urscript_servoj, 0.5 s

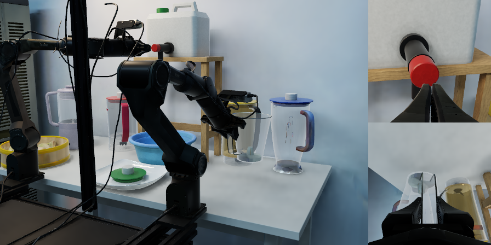R joints -4 46 -25 -15 30 20, 234 -330 173, 69 -15 -70, 22 97 1, 22. L joints -66 79 -72 -86 -52 84, 311 19 436, 97 -23 0, -23 -97 0, 0. Camera -817 -725 421, 87 46 -18, 47 -88 -1
servoj([-0.0731, 0.8056, -0.4437, -0.2597, 0.5174, 0.3538]) # right
rq_move(197) # right
servoj([-1.1439, 1.3794, -1.2632, -1.5055, -0.9051, 1.4654]) # left
rq_move(255) # left

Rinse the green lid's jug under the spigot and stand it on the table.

servoj([-0.3076, 0.7508, -0.3388, -0.3725, 0.5000, 0.4996]) # right
rq_move(255) # right
